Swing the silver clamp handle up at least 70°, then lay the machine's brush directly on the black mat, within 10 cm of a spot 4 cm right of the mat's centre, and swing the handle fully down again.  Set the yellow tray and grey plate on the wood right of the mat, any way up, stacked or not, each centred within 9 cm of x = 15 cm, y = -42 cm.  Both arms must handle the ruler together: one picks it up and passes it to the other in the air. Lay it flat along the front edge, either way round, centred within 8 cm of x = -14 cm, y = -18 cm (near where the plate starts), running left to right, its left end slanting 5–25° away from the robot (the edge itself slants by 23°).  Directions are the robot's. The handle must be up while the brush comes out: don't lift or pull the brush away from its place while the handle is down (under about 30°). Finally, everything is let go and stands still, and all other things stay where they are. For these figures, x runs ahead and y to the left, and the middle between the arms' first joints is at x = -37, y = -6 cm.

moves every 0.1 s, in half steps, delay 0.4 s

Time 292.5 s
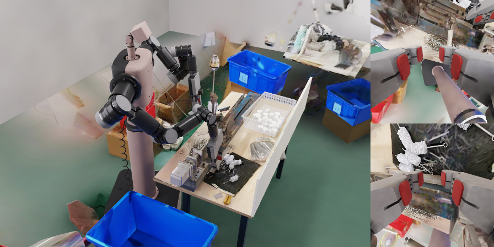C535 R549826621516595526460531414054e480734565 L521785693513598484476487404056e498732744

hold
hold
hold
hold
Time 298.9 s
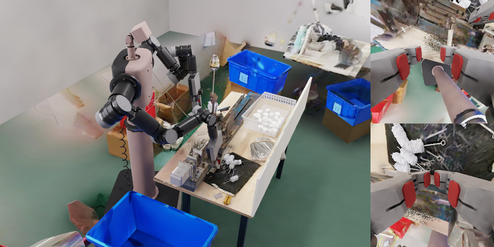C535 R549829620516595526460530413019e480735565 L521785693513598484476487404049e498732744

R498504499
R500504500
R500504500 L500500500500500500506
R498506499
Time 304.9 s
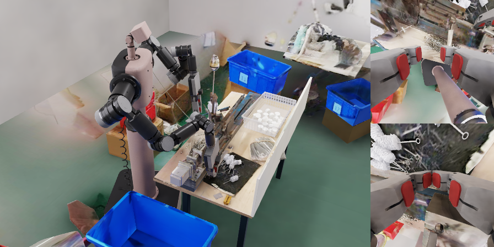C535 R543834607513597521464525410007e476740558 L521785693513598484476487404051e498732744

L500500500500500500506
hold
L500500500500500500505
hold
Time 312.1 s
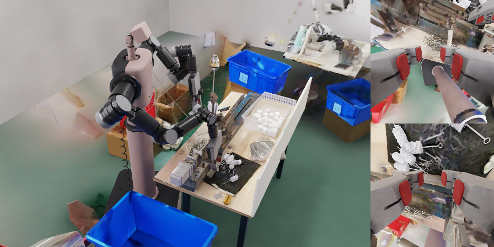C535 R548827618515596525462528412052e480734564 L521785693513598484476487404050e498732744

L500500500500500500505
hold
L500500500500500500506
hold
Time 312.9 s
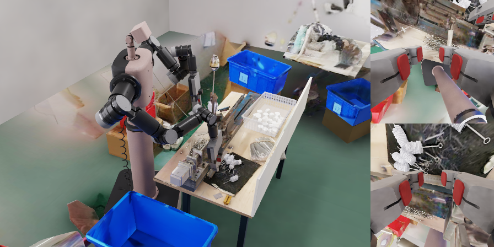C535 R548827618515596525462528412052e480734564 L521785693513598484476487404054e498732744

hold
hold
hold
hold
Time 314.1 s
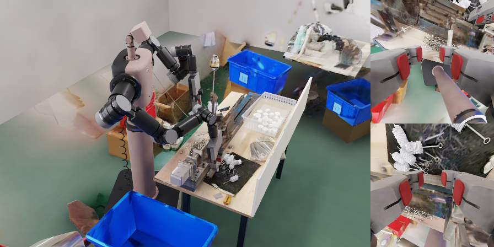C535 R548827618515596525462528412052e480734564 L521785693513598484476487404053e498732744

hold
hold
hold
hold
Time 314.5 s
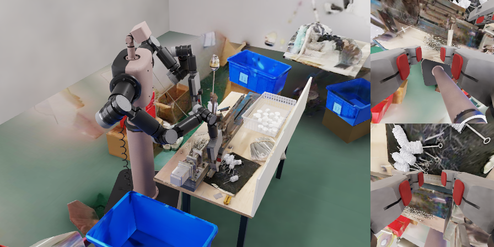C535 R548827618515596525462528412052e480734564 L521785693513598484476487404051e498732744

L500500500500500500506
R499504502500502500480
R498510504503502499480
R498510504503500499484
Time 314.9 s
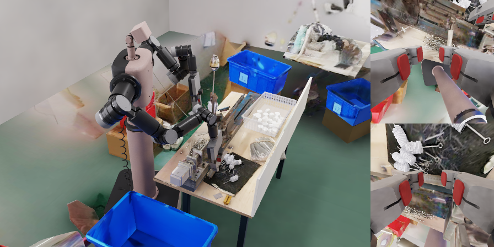C535 R548827618515596525462528412052e480735564 L521785693513598484476487404056e498732744

R499512502500500500479
R499514502500500500495 L500500500500500500506
R499516502
R499516502 L500500500500500500505
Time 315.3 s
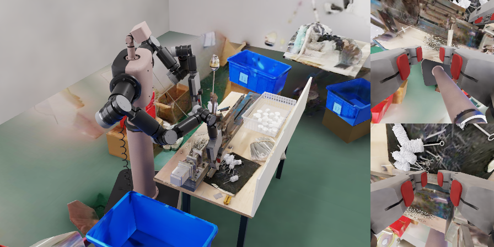C535 R548828619515595526462530412012e479735564 L521785693513598484476487404051e498732744

R500516500
R500514500
R498512499
R497512496
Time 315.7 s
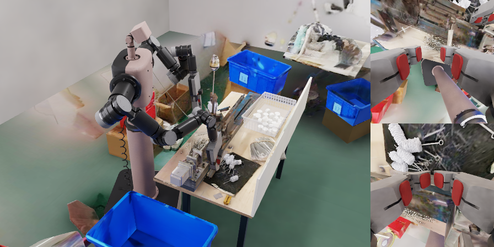C535 R548831619516595526462530413008e479736564 L521785693513598484476487404052e498732744

R496512495 L500500500500500500505
R492506485497498501500
R490502477
R491502479497498501500
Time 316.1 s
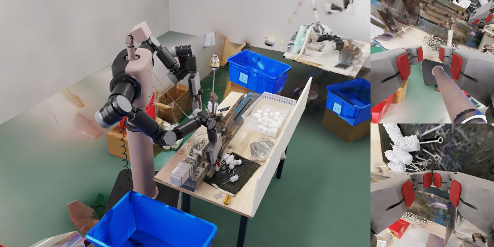C535 R548834619516595526462530413008e478737564 L521785693513598484476487404056e498732744

R491502479
R490500477496498503500 L500500500500500500507
R490502477
R492500477497498501500
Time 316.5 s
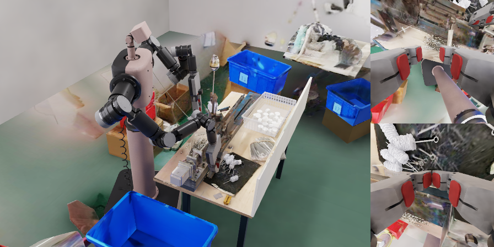C535 R547834616515596525463529412007e478738563 L521785693513598484476487404050e498732744

R489502474497496501500
R489502478
R491500479497498501500
R489502474496498503500
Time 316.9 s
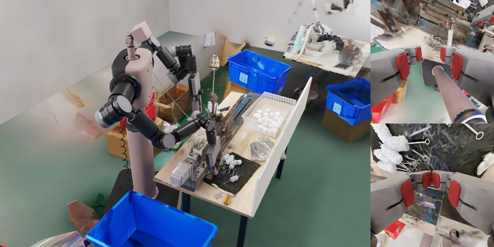C535 R545834611514596523464527411008e477739560 L521785693513598484476487404052e498732744

R492502477 L500500500500500500506
R491500479497498501500
R488500476496496500500
R492502477
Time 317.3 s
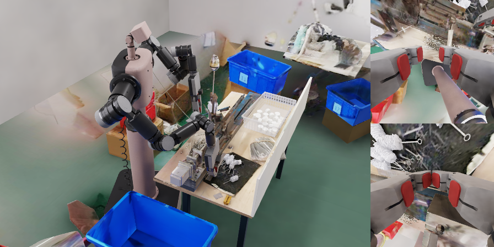C535 R543834606513597521466524409007e476739557 L521785693513598484476487404056e498732744

R492502477497498501500
R488502476497496501500 L500500500500500500506
R489502478
R492500477499498502500
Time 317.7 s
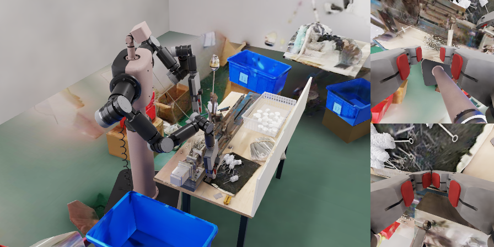C535 R541834602512597520467523408007e475740554 L521785693513598484476487404050e498732744

R489502474496496503500
R490502477
R491500479 L500500500500500500505
R489500474497496501500
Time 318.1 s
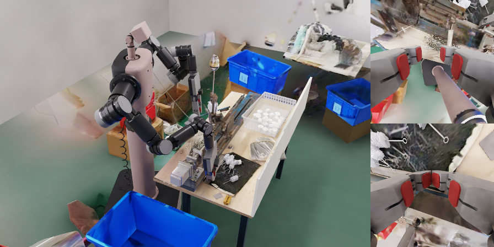C535 R539835598511598519469521407007e474740551 L521785693513598484476487404052e498732744

R492502477 L500500500500500500505
R492502477497496501500
R491502475
R492502477499498502500
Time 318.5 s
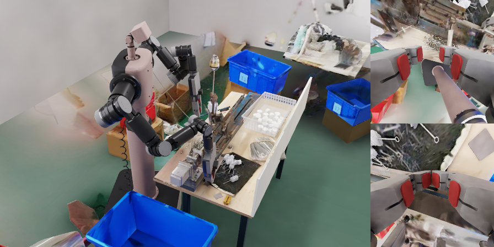C535 R537835592510598517471519406007e473740549 L521785693513598484476487404056e498732744

R491502479499496502500
R492502480 L500500500500500500506
R494502481498498499500
R493500483 L500500500500500500505
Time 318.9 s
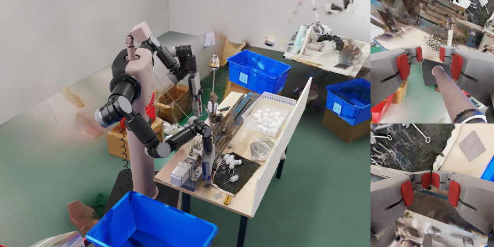C535 R535835588509598516473518405007e472740546 L521785693513598484476487404051e498732744

R494500486497496501500
R494502486
R496502486
R495502488
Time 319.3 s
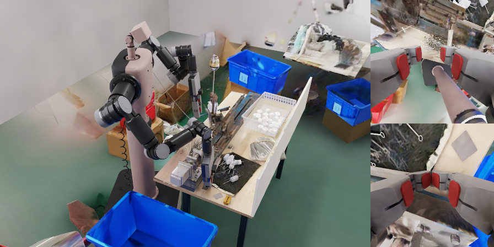C535 R534835585509598515475517405007e471740544 L521785693513598484476487404052e498732744

R496500491500498500500 L500500500500500500505
R496500491
R498502492
R498502492500498500500
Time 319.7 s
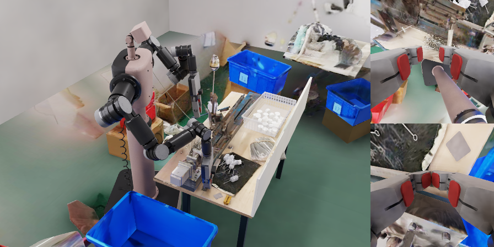C535 R533835582508599515476516404007e470740542 L521785693513598484476487404056e498732744

R498500492
R497500494 L500500500500500500507
R497500494497498501500
R497502494
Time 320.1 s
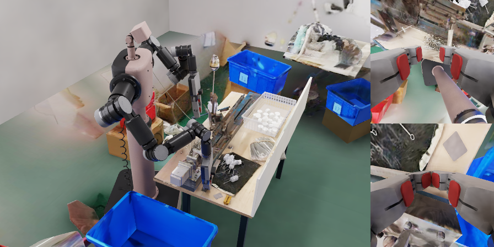C535 R532835580508599515477516404007e470740541 L521785693513598484476487404049e498732744

R498502495
R498500495
R497500496 L500500500500500500505
R497500496
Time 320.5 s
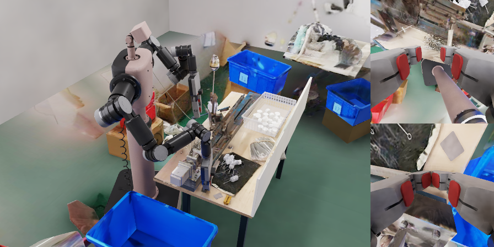C535 R532835579508599514478515404007e469740540 L521785693513598484476487404053e498732744

R498500495 L500500500500500500506
R498500495
R497502494
R497502494500498500500
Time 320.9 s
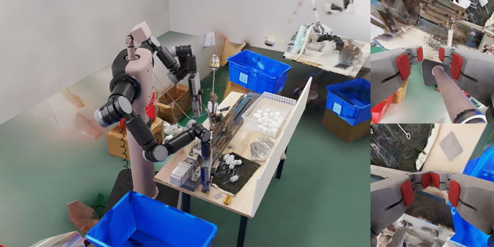C535 R532835578508599514478515404007e469740540 L521785693513598484476487404056e498732744

R498500495
L500500500500500500506
hold
hold
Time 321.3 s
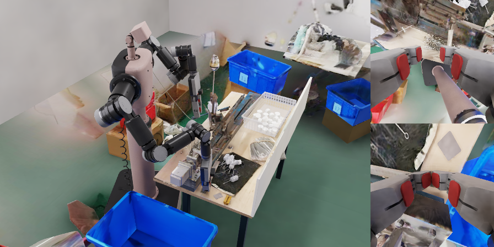C535 R531835577508599514479515404007e469740539 L521785693513598484476487404050e498732744

hold
hold
hold
hold
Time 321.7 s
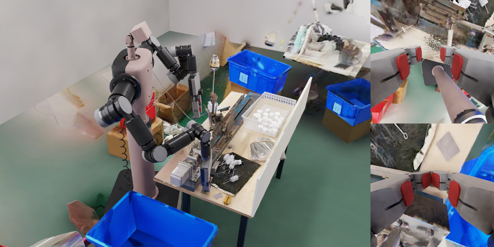C535 R531835577508599514479515403007e469740539 L521785693513598484476487404052e498732744

L500500500500500500506
hold
hold
hold
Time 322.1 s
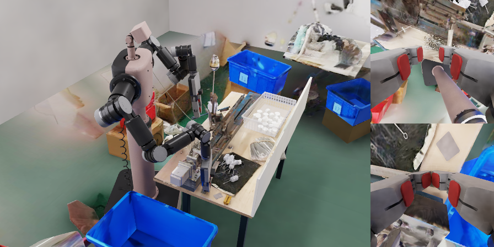C535 R531835577508599514479515403007e469740539 L521785693513598484476487404056e498732744

hold
R501488503 L500500500500500500506
R502474505
R506480514500500500510
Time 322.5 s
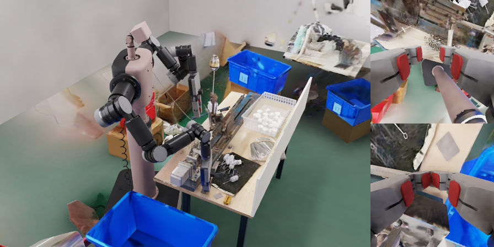C535 R531835577508599514479515403007e469740539 L521785693513598484476487404050e498732744

R510490523503502499510
R512494529
R510496528503502499500
R512494529
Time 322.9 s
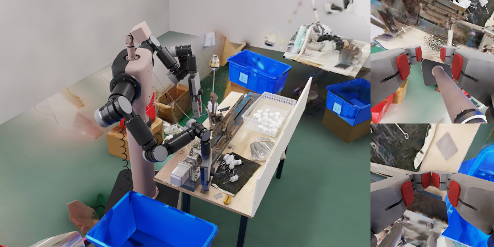C535 R531833577507599513479514403014e470739539 L521785693513598484476487404052e498732744

R508496523503502499500 L500500500500500500506
R510496523503502499509
R509496525503502499510
R510494528
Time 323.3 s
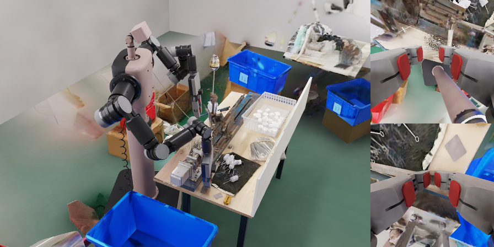C535 R533832583507599515478517404017e471739542 L521785693513598484476487404056e498732744

R510496528503504499500
R512496529 L500500500500500500507
R510496523
R510496523503502499508
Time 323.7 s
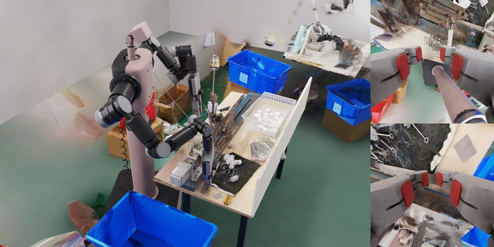C535 R535831588508598517477518404027e473738545 L521785693513598484476487404049e498732744

R511496526504502500508
R510496528
R510496528503502499500
R510496528
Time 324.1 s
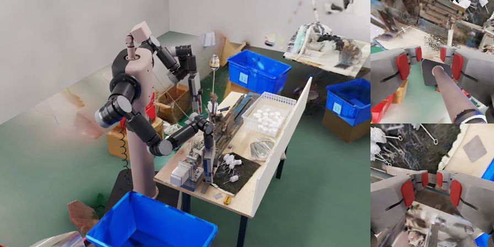C535 R537830593509598518475520405032e475738548 L521785693513598484476487404053e498732744

R508496523503504499500 L500500500500500500505
R510496523503504499509
R509496525503502499508
R509496525
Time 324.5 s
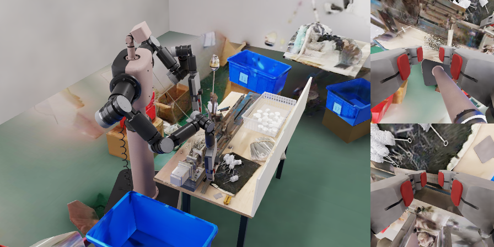C535 R539830599509598520474522406035e476737552 L521785693513598484476487404056e498732744

R510496523503502499500
R510496523 L500500500500500500507
R507496522
R507496517503502499500
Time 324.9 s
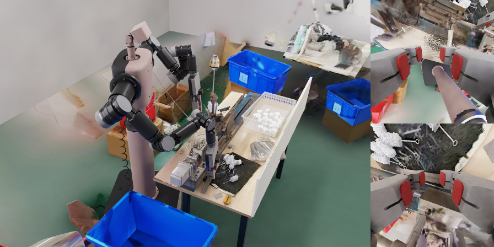C535 R541829604510597522472524407044e477736555 L521785693513598484476487404049e498732744

R506498514503502499510
R506498514500502500510
R505498516 L500500500500500500505
R506498514
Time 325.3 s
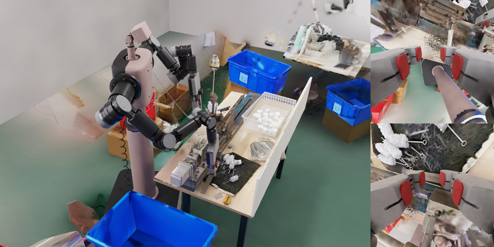C535 R543828608511597523472525407044e479735557 L521785693513598484476487404053e498732744

R505498512503502499500 L500500500500500500505
R503496511
R502498508
R502500508
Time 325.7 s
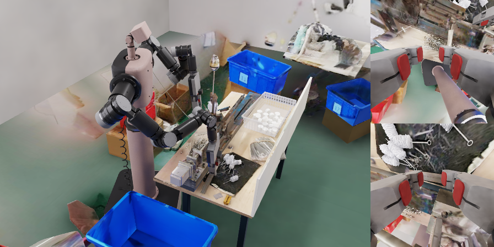C535 R544828611511597523471525408053e479735559 L521785693513598484476487404056e498732744

R502500508
R502498508 L500500500500500500505
R503498506
R503498506
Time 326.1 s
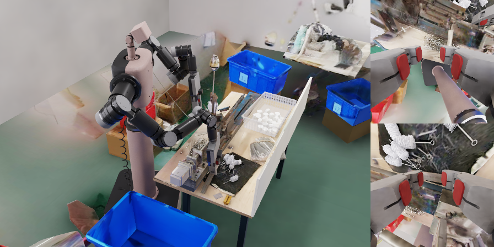C535 R544828612511596524470526408053e479734560 L521785693513598484476487404049e498732744

R502498505
R502498505503502499500
R502500505 L500500500500500500507
R501500507
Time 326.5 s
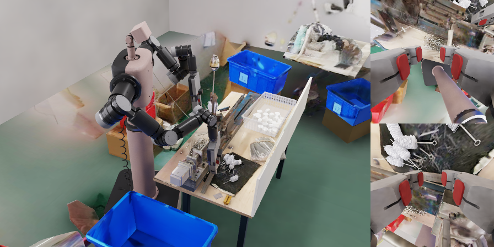C535 R545827614511596524470526408053e480734561 L521785693513598484476487404053e498732744

R502500505
R503498506
R502498505
R502498505 L500500500500500500505
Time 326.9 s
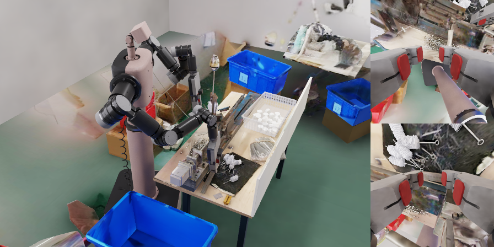C535 R545827615512596525470527409053e480734562 L521785693513598484476487404055e498732744

R502500505
R503500504 L500500500500500500506
hold
hold
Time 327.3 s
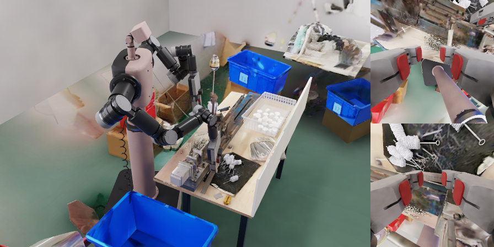C535 R545827615512596525469527409053e480734562 L521785693513598484476487404050e498732744

hold
hold
L500500500500500500505
hold
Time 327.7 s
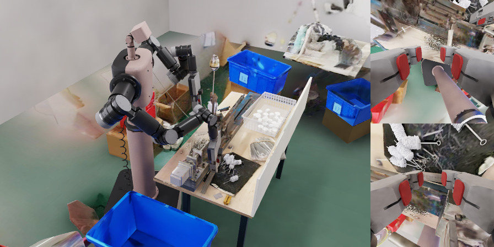C535 R546827616512596525469527409053e480733563 L521785693513598484476487404053e498732744

hold
hold
hold
hold
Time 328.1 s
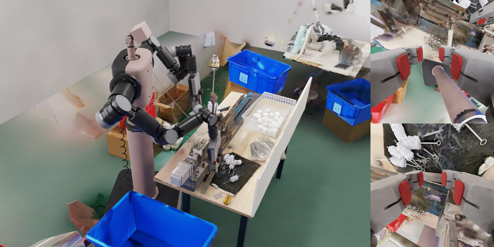C535 R546827616512596525469527409053e480733563 L521785693513598484476487404055e498732744

hold
L500500500500500500506
hold
hold
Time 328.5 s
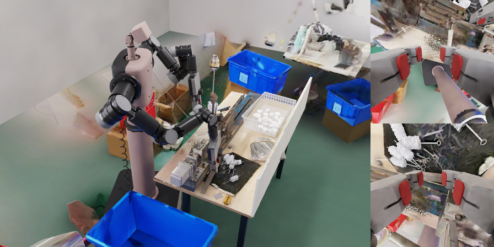C535 R546827616512596525469527409053e480733563 L521785693513598484476487404049e498732744

hold
hold
L500500500500500500507
hold
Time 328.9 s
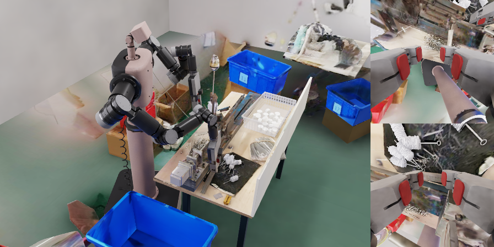C535 R546827616512596525469527409053e480733563 L521785693513598484476487404053e498732744

hold
hold
hold
L500500500500500500505
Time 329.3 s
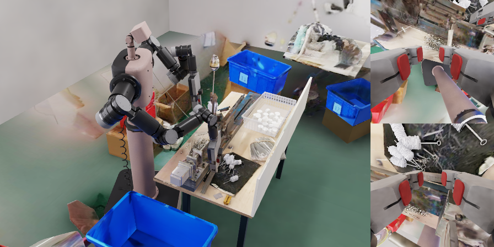C535 R546827616512596525469527409053e480733563 L521785693513598484476487404056e498732744

hold
L500500500500500500505
hold
hold
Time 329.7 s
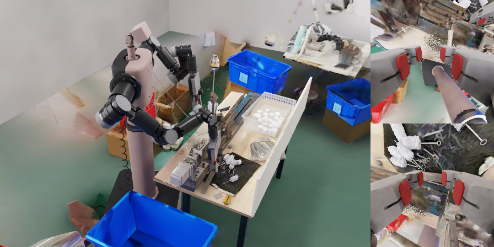C535 R546827616512596525469527409053e480733563 L521785693513598484476487404049e498732744

hold
hold
L500500500500500500507
hold
